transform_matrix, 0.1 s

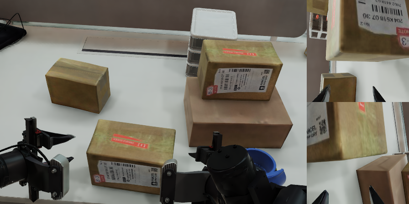R 251 -68 104, 76 37 -53, 59 -4 81, 45. L 279 190 100, 68 -65 -35, -43 4 -90, 47. Camera -117 10 623, 73 1 -69, 5 -100 3
right matrix: -0.282 0.587 0.759 0.251 0.926 -0.039 0.375 -0.068 0.250 0.808 -0.533 0.104; gripper: 0.045
left matrix: -0.596 -0.432 0.677 0.279 -0.762 0.040 -0.646 0.190 0.252 -0.901 -0.353 0.100; gripper: 0.047

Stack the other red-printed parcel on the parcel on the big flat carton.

right matrix: -0.287 0.577 0.765 0.252 0.923 -0.046 0.381 -0.067 0.255 0.816 -0.520 0.107
left matrix: -0.598 -0.431 0.676 0.279 -0.761 0.040 -0.647 0.189 0.252 -0.901 -0.352 0.100
